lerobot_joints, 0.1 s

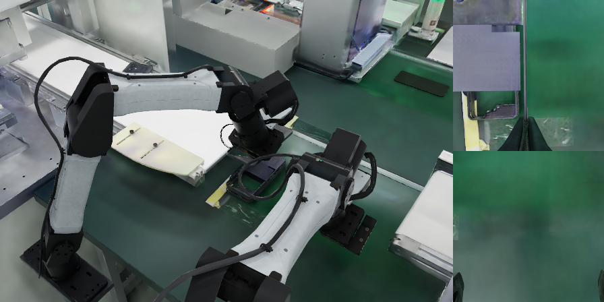R joints 6 74 64 -54 2 5, 305 -205 173, 45 1 -89, 1 -100 0, 97. L joints -32 112 101 -56 -12 -28, 412 10 151, 43 -3 -90, -3 -100 1, 2. Camera -214 -358 822, 59 44 -67, 60 -80 0
{"right_j1.pos": 6.2, "right_j2.pos": 73.7, "right_j3.pos": 64.0, "right_j4.pos": -53.7, "right_j5.pos": 2.4, "right_j6.pos": 5.0, "right_grip.pos": 99, "left_j1.pos": -32.4, "left_j2.pos": 112.5, "left_j3.pos": 101.3, "left_j4.pos": -55.9, "left_j5.pos": -12.0, "left_j6.pos": -28.4, "left_grip.pos": 3}

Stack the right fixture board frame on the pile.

{"right_j1.pos": 6.2, "right_j2.pos": 73.7, "right_j3.pos": 64.0, "right_j4.pos": -53.7, "right_j5.pos": 2.4, "right_j6.pos": 5.0, "right_grip.pos": 100, "left_j1.pos": -33.8, "left_j2.pos": 114.5, "left_j3.pos": 97.3, "left_j4.pos": -50.5, "left_j5.pos": -15.3, "left_j6.pos": -31.4, "left_grip.pos": 0}
